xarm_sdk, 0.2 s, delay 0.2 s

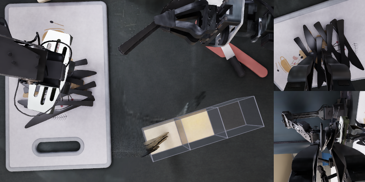R 30 -49 222, 13 99 0, -1 0 -100, 14. L -41 135 32, 1 2 -100, -97 24 0, 10. Camera -116 -2 709, 7 -2 -100, 0 -100 2
right.set_servo_cartesian([29.9, -49.5, 221.9, -89.9, 0.6, -7.2])
right.set_gripper_position(185)
left.set_servo_cartesian([-41.4, 135.0, 32.1, -179.9, 1.0, -103.6])
left.set_gripper_position(130)

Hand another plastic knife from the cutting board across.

right.set_servo_cartesian([29.9, -49.3, 221.9, -89.9, 0.6, -7.2])
right.set_gripper_position(0)
left.set_servo_cartesian([-35.4, 126.7, 72.8, -179.7, -0.3, -122.1])
left.set_gripper_position(27)
